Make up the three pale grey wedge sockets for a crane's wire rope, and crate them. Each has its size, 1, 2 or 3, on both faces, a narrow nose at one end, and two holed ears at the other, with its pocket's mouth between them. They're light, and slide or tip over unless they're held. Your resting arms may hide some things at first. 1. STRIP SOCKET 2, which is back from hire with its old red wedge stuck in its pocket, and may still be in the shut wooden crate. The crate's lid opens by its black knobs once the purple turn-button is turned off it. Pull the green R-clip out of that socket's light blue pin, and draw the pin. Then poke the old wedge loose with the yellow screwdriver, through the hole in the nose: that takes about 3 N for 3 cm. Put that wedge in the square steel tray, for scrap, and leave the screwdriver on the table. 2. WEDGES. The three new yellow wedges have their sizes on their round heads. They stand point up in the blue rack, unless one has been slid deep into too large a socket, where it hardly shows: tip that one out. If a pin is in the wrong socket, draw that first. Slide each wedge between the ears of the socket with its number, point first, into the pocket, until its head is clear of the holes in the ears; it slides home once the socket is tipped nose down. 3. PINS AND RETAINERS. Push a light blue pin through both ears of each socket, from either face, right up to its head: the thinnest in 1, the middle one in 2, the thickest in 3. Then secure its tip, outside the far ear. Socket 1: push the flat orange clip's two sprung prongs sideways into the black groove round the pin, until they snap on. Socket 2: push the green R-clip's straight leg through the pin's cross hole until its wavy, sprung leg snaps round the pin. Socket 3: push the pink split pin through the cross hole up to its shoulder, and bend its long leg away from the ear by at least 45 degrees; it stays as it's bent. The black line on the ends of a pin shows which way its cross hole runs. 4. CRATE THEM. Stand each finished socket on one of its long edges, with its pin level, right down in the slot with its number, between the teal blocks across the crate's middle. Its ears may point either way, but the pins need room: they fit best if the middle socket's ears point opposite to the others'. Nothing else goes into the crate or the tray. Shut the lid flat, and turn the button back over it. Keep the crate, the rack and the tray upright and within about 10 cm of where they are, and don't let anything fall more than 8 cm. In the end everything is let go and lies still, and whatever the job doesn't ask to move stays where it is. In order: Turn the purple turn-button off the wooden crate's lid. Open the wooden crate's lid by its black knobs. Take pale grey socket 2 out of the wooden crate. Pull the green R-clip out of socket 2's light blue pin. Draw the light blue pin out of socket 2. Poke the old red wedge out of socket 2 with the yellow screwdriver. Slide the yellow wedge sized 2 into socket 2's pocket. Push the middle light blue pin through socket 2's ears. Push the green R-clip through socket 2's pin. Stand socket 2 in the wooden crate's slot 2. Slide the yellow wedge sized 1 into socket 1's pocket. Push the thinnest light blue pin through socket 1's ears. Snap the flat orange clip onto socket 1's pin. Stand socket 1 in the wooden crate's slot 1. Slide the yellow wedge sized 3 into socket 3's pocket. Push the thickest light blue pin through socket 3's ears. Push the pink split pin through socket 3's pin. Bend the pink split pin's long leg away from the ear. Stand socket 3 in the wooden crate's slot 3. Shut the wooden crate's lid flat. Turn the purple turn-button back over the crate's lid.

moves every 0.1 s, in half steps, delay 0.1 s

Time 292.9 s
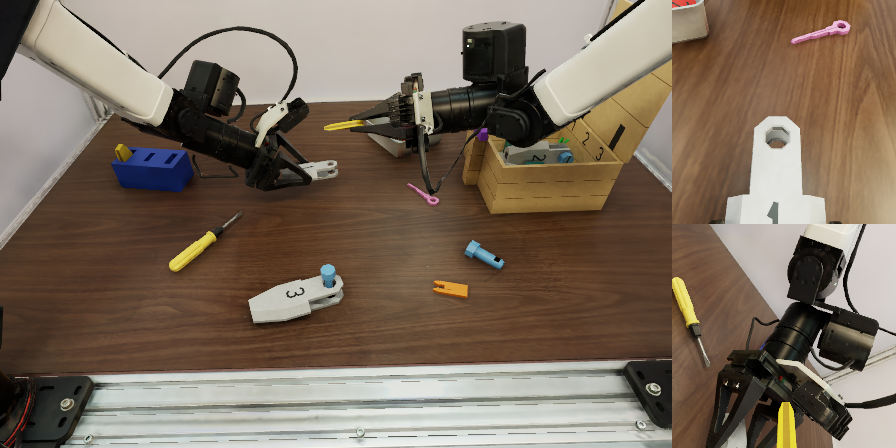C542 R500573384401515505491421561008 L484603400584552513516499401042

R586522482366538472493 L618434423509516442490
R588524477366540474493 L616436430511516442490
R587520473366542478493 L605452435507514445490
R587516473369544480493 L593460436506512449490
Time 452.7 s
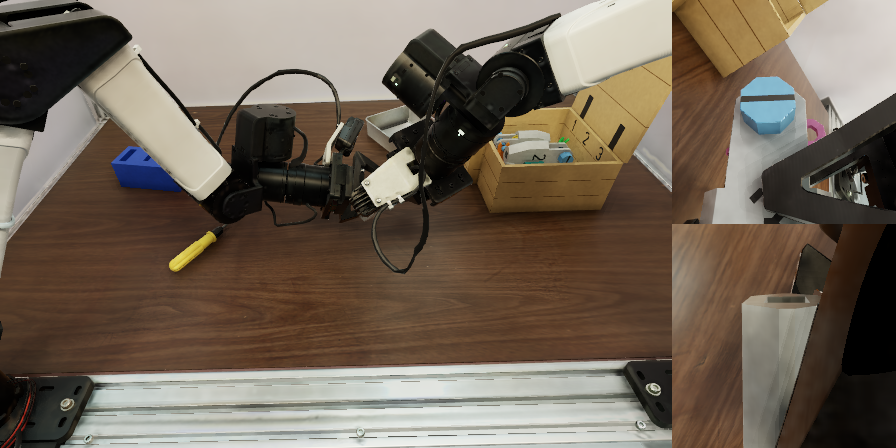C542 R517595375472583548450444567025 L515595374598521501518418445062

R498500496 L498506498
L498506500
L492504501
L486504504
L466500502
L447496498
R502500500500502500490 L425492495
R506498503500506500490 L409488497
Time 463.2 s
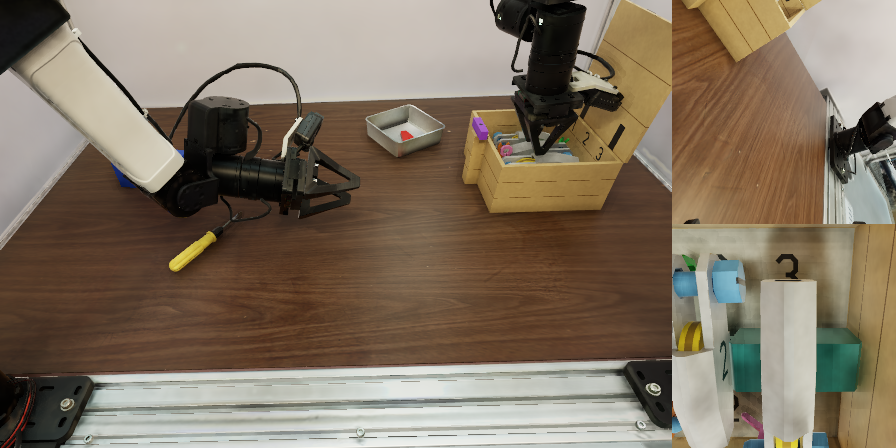C542 R572593399511599500501500400035 L500593373598522501519418446062

hold
R498504500
R498504502
R498504502
R498504502
R498504502
R498504502
R498504502
R498504500
R500506500
R500506500
R500500504500500502500
R501494506502502504500
R489480522514500518523
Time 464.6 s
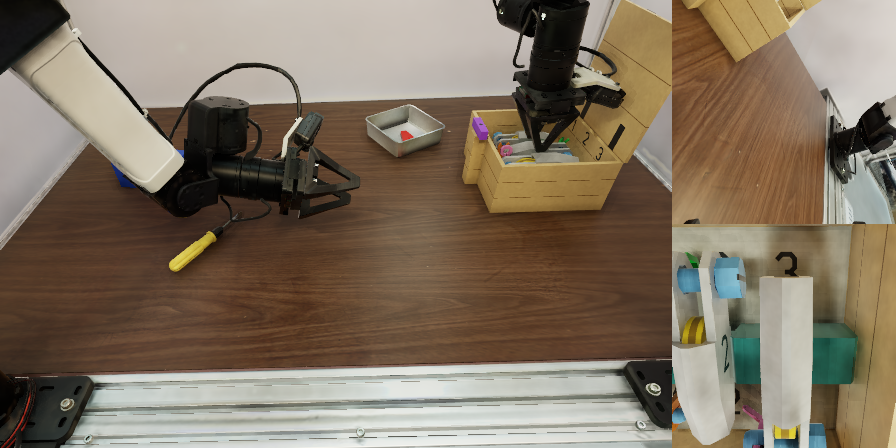C542 R571591398510600500501500400035 L500593373598522501519418446062

R478466535526500531523
R468438552544498549515
R463416559558496562500
R462386555569490570500
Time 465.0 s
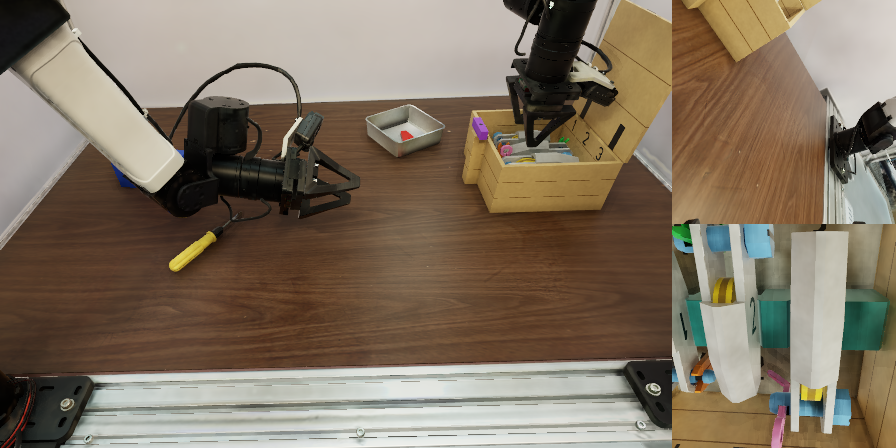C542 R567587402496599511499511401057 L500593373598522501519418446062

R456366556577482573500
R457344545585476572500
R462328535589470570500
R473320513592468561500
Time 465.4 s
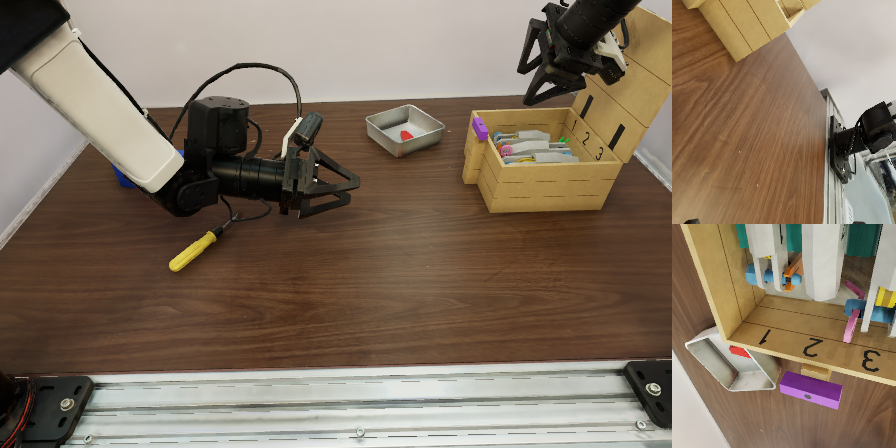C542 R564568406464584541493541409057 L500593373598522501519418446062

R482314498593466555500
R495320474596464545500
R503324457597464539500
R521344437600464526500
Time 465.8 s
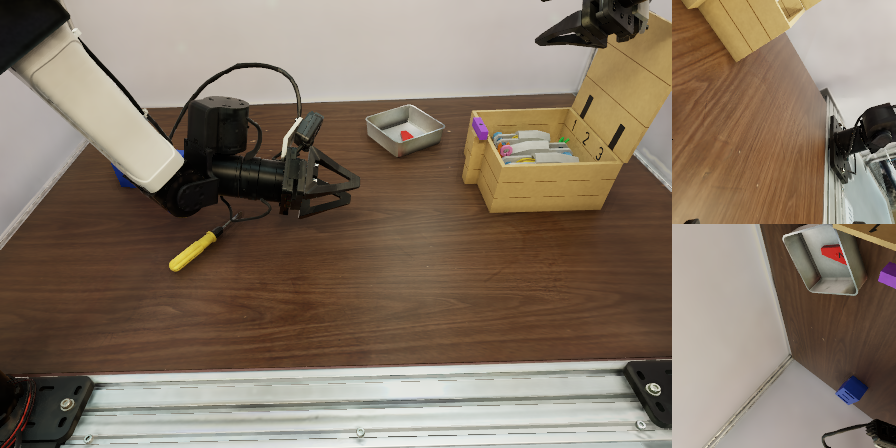C542 R563543403440550563486570430057 L500593373598522501519418446062

R531358422603466518500
R546394418599474506500
R556422417594480497500
R566464432581490488500
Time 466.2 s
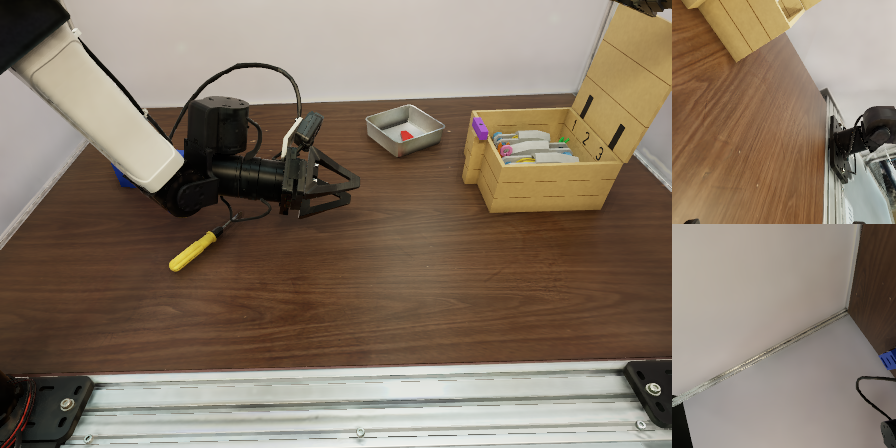C542 R570526392430515570482591462057 L500593373598522501519418446062

R574496443570498481500
R584532458556510477500
R591558467545518476500
R600576474536528478500
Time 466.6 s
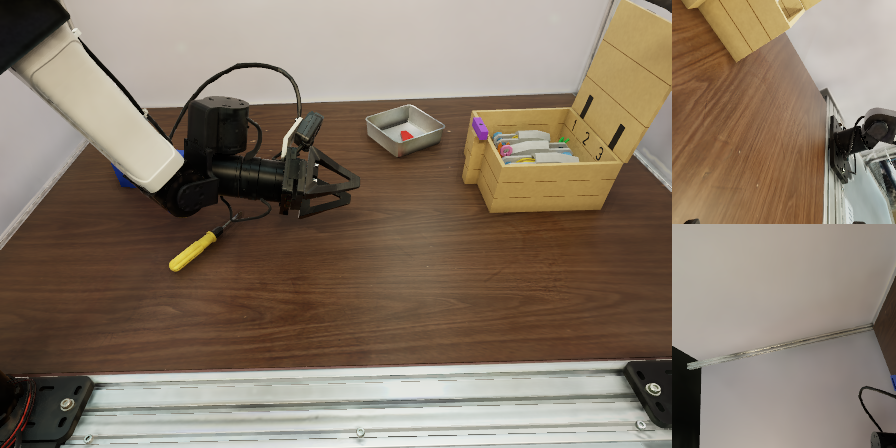C542 R584528384435499576483598486057 L500593373598522501519418446062

R604588477528532479500
R600590480518534482500
R596586478514536484500
R573568483510528485500
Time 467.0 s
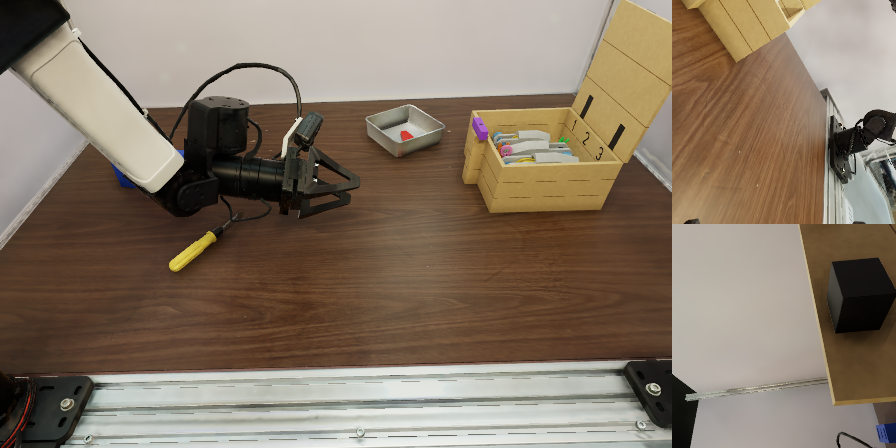C542 R601543381450498587485599494057 L500593373598522501519418446062

R555554485510522487500
R527526491510512485500
R513514494510506485500
R505506495508502487500
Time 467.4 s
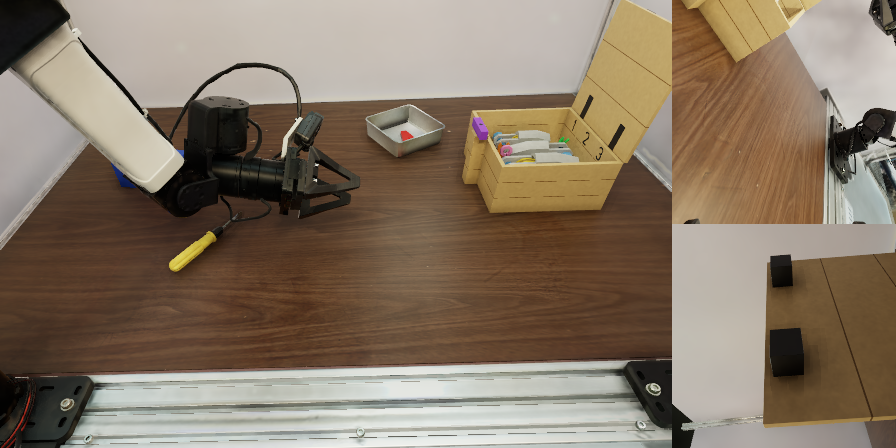C542 R609551379460498592485599496057 L500593373598522501519418446062

R503506496508502487500
R505508495507502489500
R505508495507502489500
R503508496505502491500
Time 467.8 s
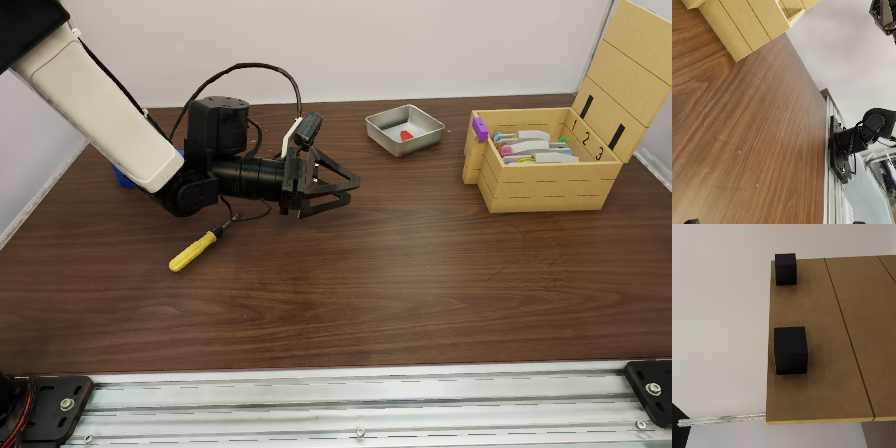C542 R609551379460497592488599498057 L500593373598522501519418446062

R502506498503500496500
hold
hold
hold
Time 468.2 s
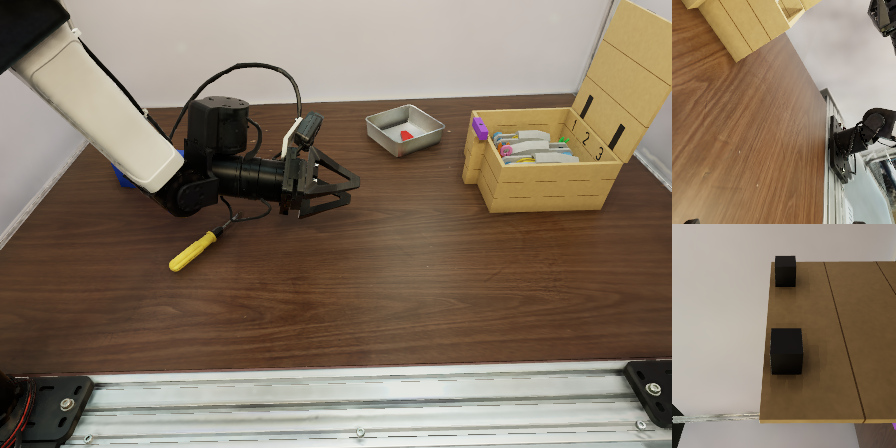C542 R610552379460497592491600500057 L500593373598522501519418446062

hold
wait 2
R499502508
R498502514
R498502534
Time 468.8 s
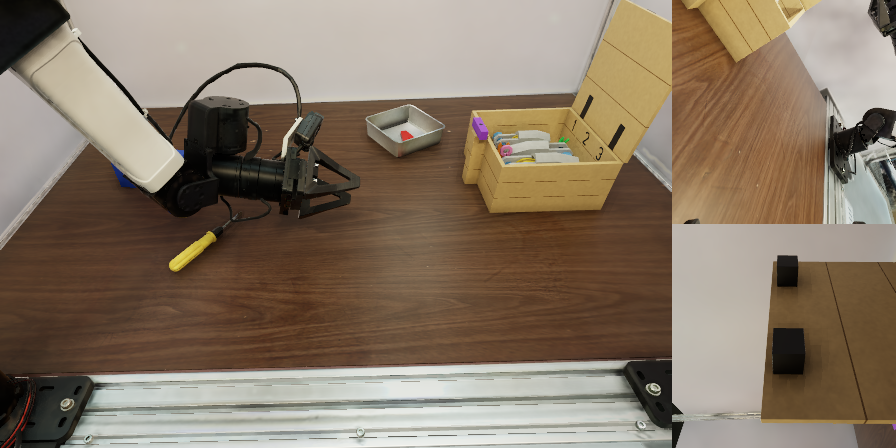C542 R610552379460497592491600500057 L500593373598522501519418446062

R500498550
R500490566
R505476576507504493500
R507462574513506490500
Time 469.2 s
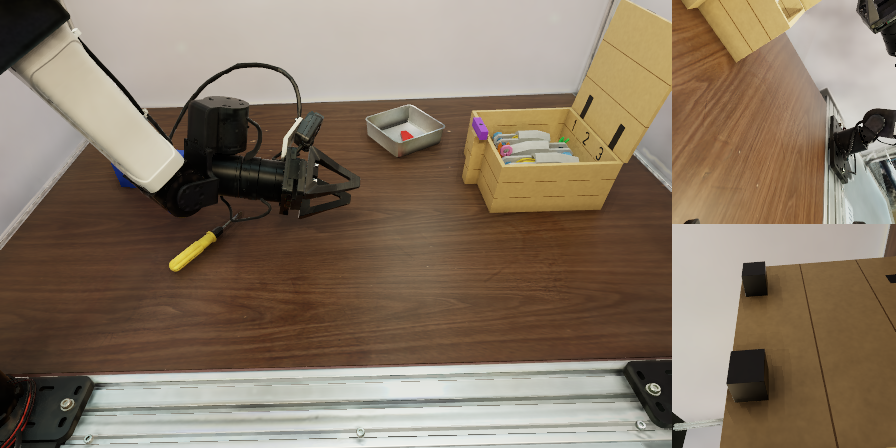C542 R609557385458500591486599494057 L500593373598522501519418446062

R506460568515506490500
R505462556513506490500
R502460548513506490500
R503462540511506491500
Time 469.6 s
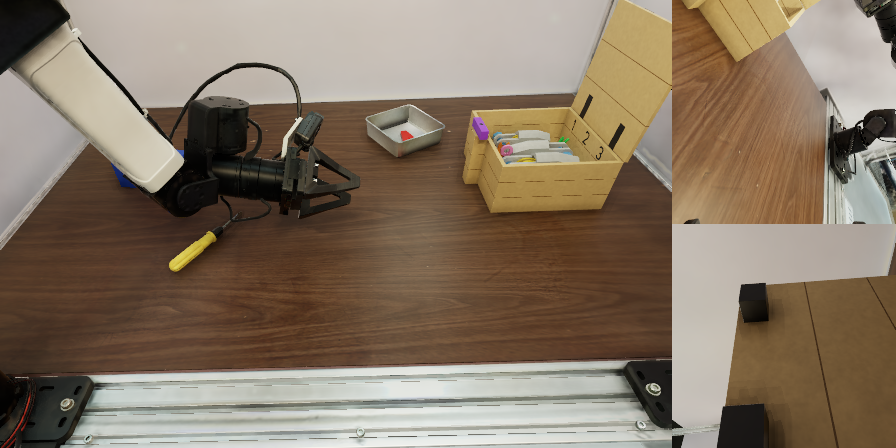C542 R608556393458499591487599495057 L500593373598522501519418446062

R502466534511506493500
R505468524509506493500
R504470520509504493500
R502468516509502493500
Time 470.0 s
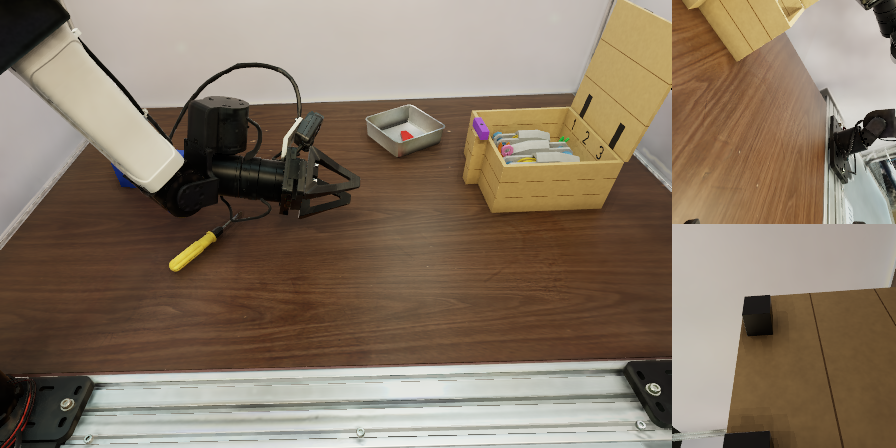C542 R608556396460499592487599495057 L500593373598522501519418446062

R500468514509502493500
R500470514509500495500
R500470514509500495500
R501474510507500495500
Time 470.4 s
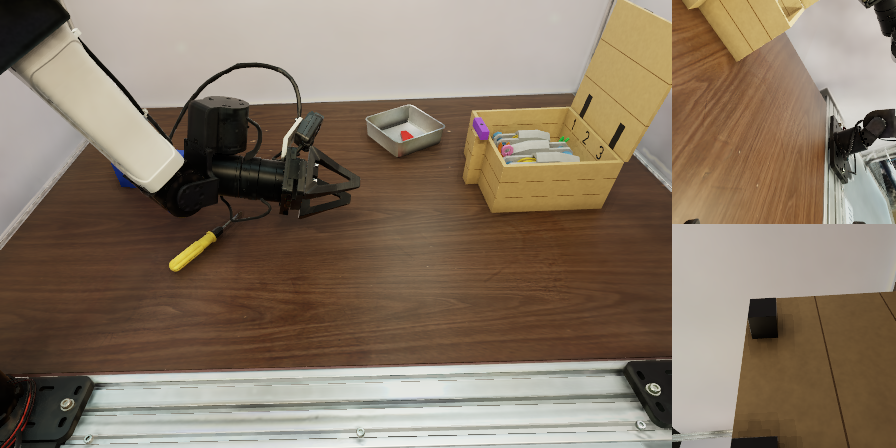C542 R608554397460498592488599497057 L500593373598522501519418446062

R501482506506502497500
R500490502
R498496500
hold
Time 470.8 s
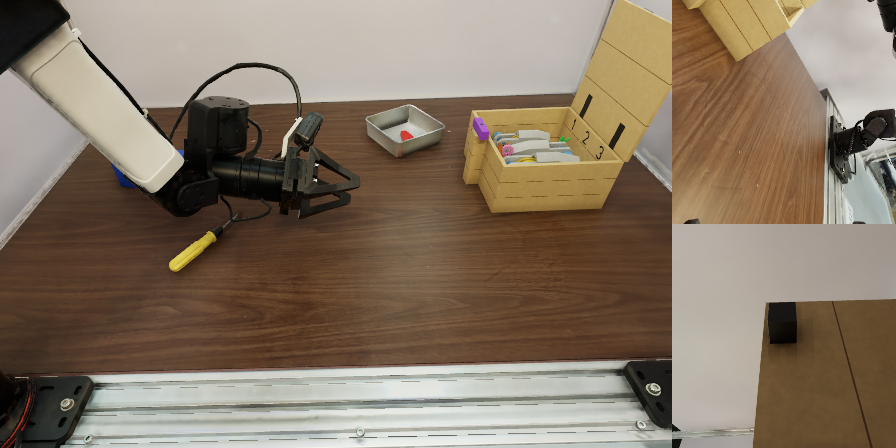C542 R609552398461497592490599499057 L500593373598522501519418446062

hold
hold
hold
R500500498500500500495
R500500498500500500495
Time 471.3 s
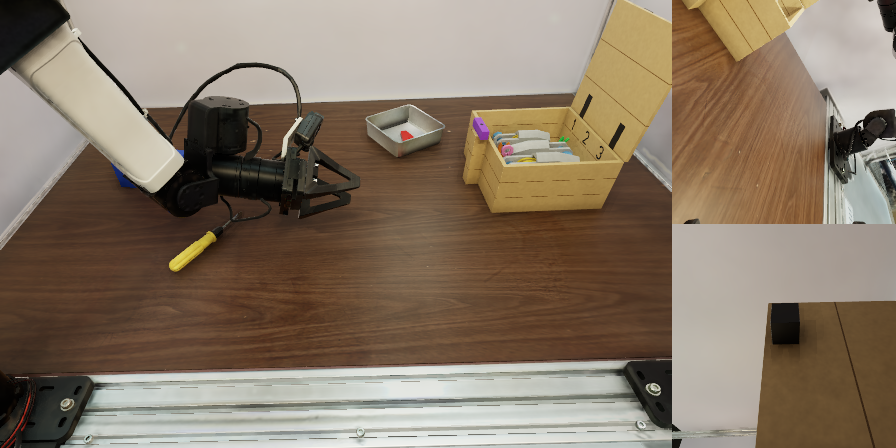C542 R609552398461496592490599500057 L500593373598522501519418446062

R502500498500500500492
R502500498500500500492
R500500498500500500492
R500500498500500500492
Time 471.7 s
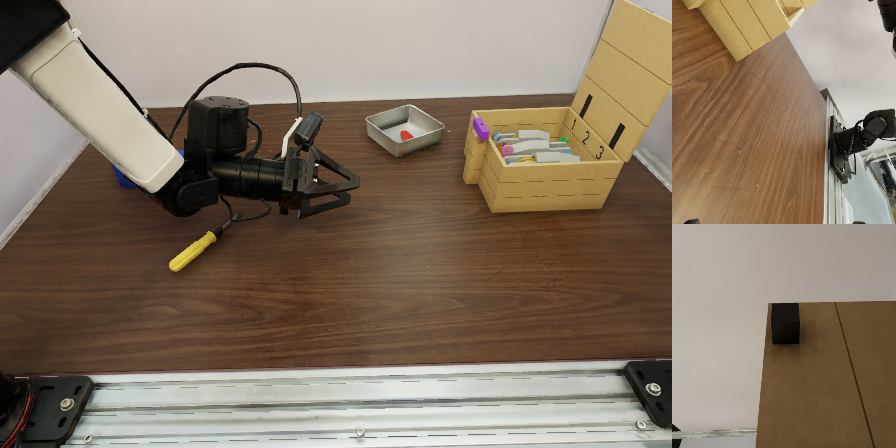C542 R609552398461496592490599500046 L500593373598522501519418446062

R500500498500500500492
R500500498500500500492
R502500498500500500492
R502500498500500500492
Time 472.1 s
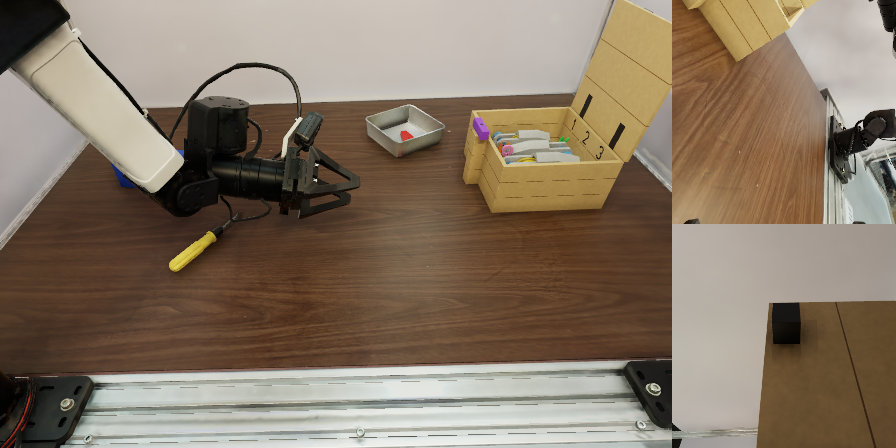C542 R609552398461496592490599500035 L500593373598522501519418446062

R502502498500500500492
R500502498500500500492
R500502498500500500492
R500502498498498500492
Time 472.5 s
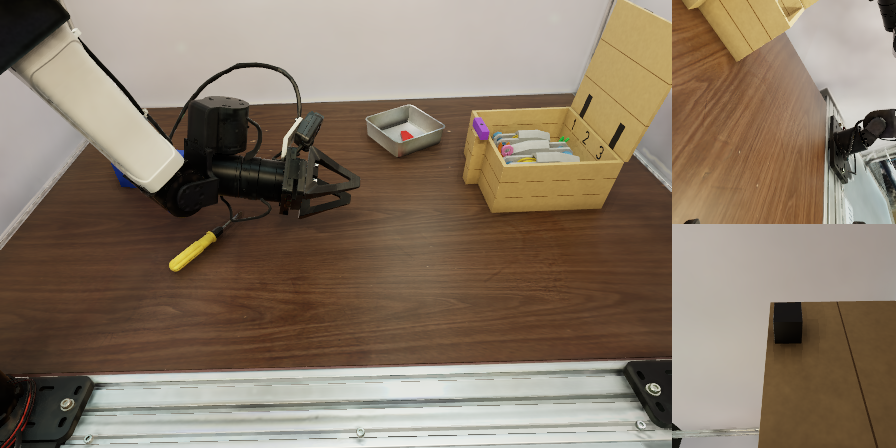C542 R609551398461496592490600500024 L500593373598522501519418446062

R500502500498500500492
R500500500500498500492
R498500500500498500495
R500500500500498500495
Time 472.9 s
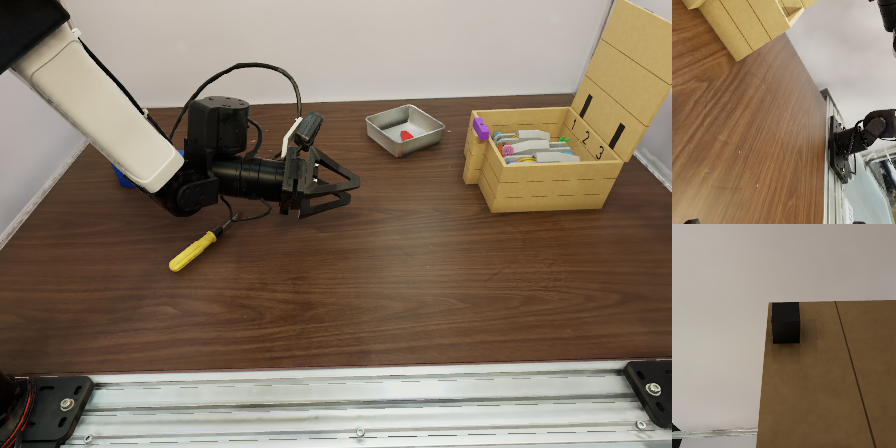C542 R609552398461496592490599500020 L500593373598522501519418446062

R490502501499500494506
R482502502499500488500
R464502500499502472500
R448502500497502458500
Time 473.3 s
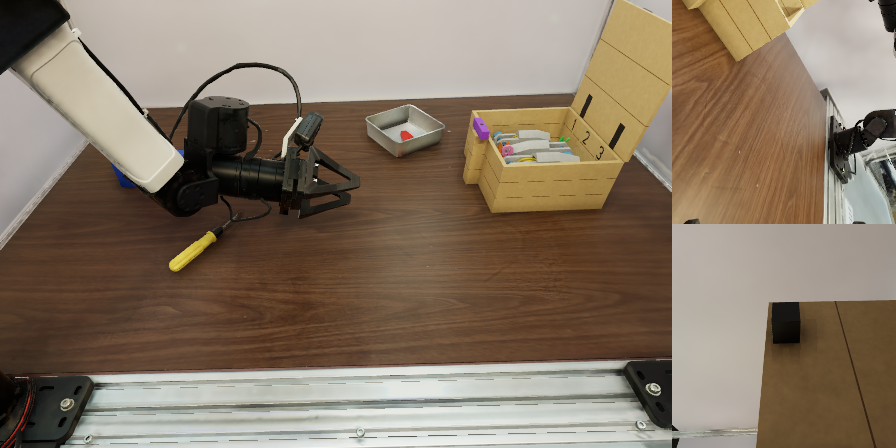C542 R608551398461497592492600500020 L500593373598522501519418446062

R432506502497502446500
R424508503497502440500
R420514504498502436500
R418520504498502434500
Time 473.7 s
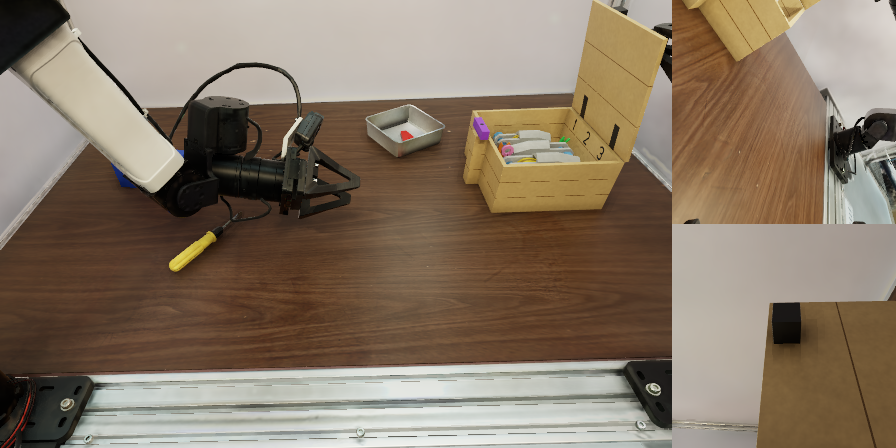C542 R597551398462506592517599501020 L500593373598522501519418446062

R420528506498504432500
R422532505498504432500
R426540505498504434500
R430544506498504434500
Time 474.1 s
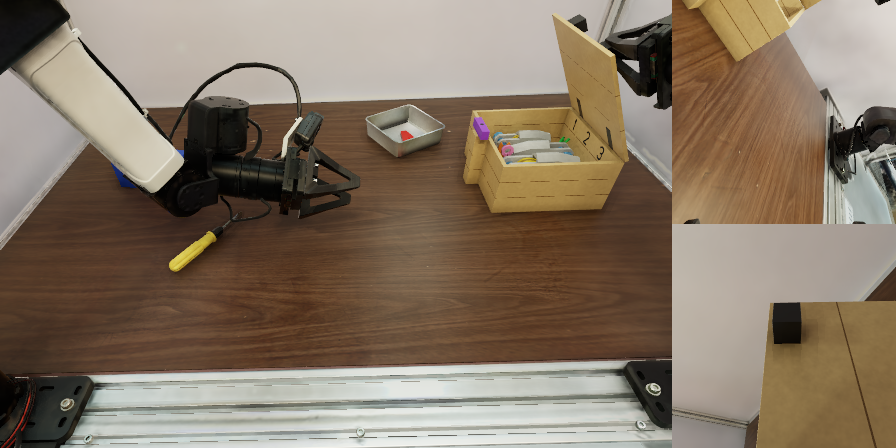C542 R584554397466517592548588501020 L500593373598522501519418446062

R434550506498504434500
R436554506498504434500
R442560507498504434500
R446564506500504436500
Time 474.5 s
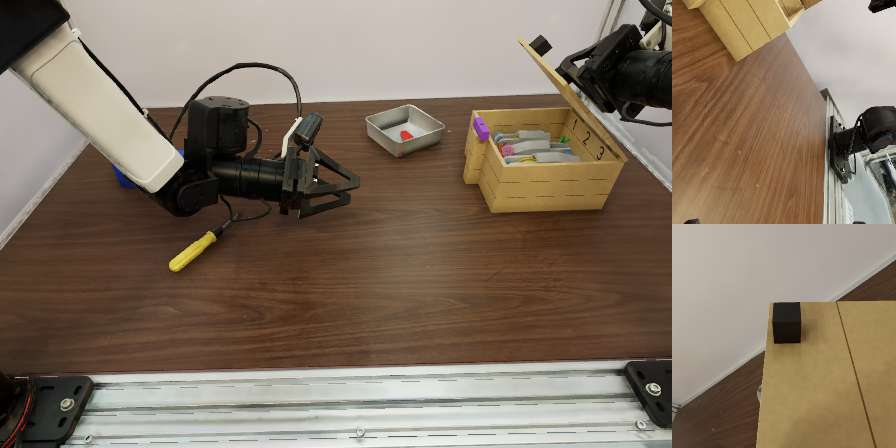C542 R572562397473527592574567502020 L500593373598522501519418446062

R452568506500506436500
R456572505502506435500
R462574505503504439500
R468576504503504443500
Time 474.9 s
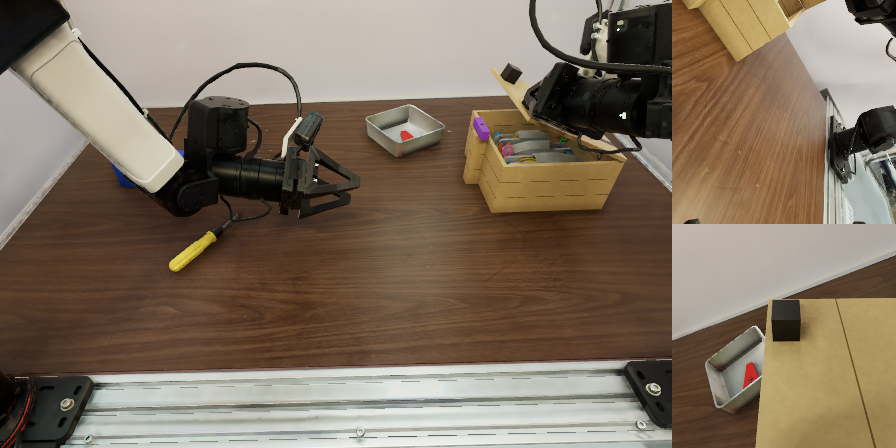C542 R564573397484537592592538501020 L500593373598522501519418446062

R476564505504504453500
R484554504505504461500
R490544503506502469500
R493538505507502475500
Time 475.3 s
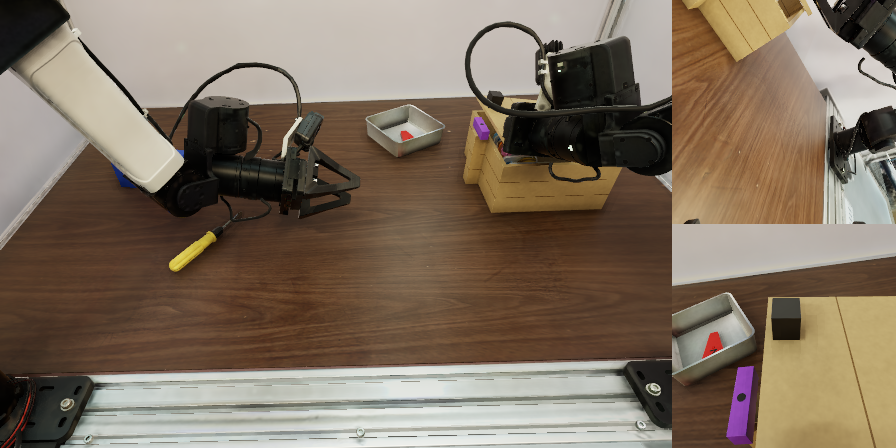C542 R560583397494540591599513501020 L500593373598522501519418446062

R494530503506502481500
R496524502506502485500
R498512504505502493500
R498506504
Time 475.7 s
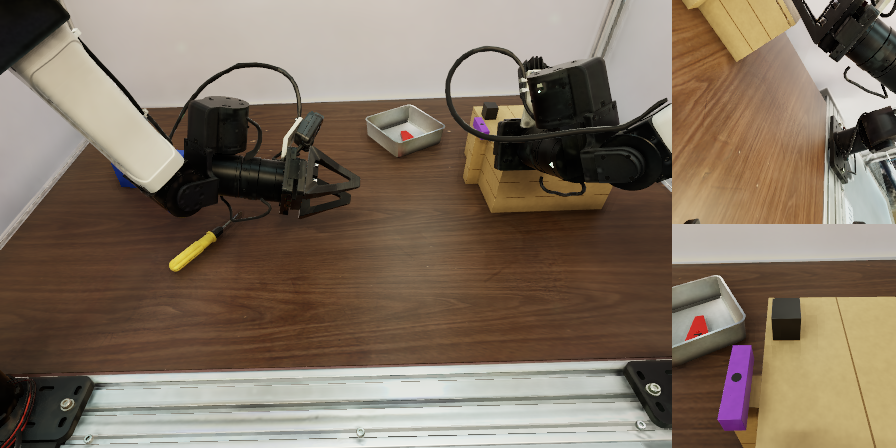C542 R559588397498540591600502501020 L500593373598522501519418446062

R498504502
R498504502
R498504502
R498504504
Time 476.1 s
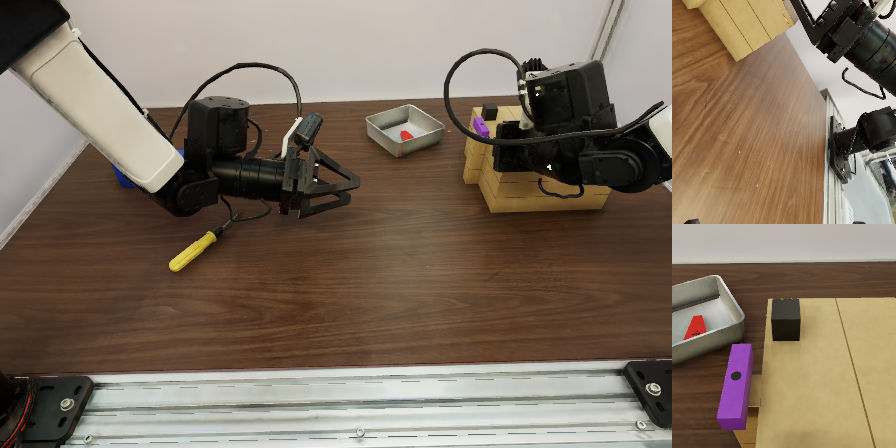C542 R559588397499539592600501501020 L500593373598522501519418446062

R498504502
R498504502
hold
R500504500
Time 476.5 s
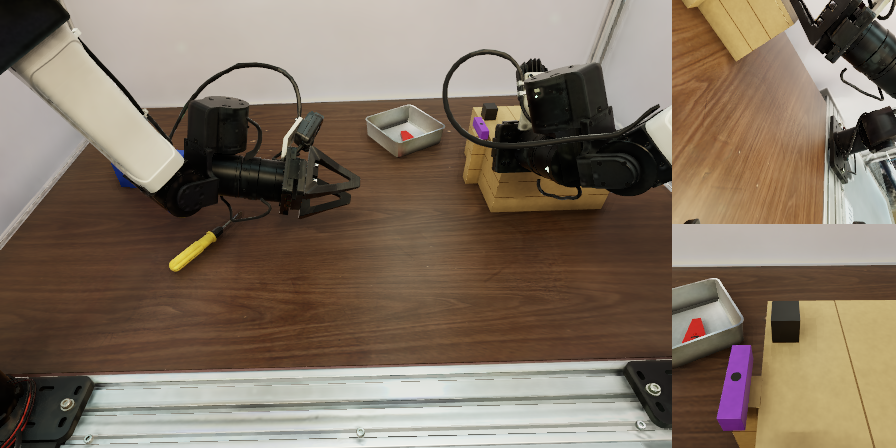C542 R559588397499538592600501501020 L500593373598522501519418446062

hold
hold
hold
R500504500498500500520
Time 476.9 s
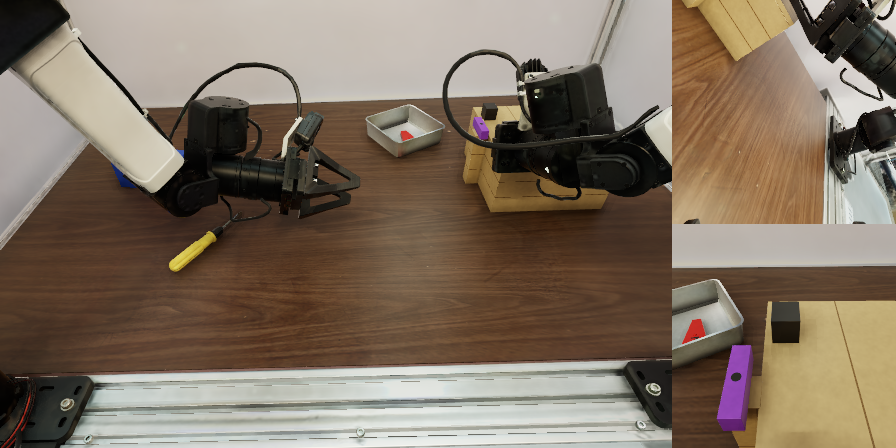C542 R559588398499538593600501501020 L500593373598522501519418446062

R500504500498500500520
R500504500498500500515
R504506498
R504506498
